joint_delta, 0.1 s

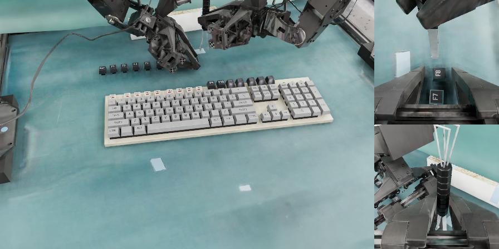R joints -1 24 37 59 -64 -24, 163 -16 122, 77 63 -14, 63 -78 -1, 11. L joints 29 28 30 66 -27 -40, 158 4 16, -6 -75 -65, -100 7 0, 31. Camera -447 179 487, 65 -17 -74, -24 -97 1

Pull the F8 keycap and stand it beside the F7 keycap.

R509483515500494507489 L504496503500501500501
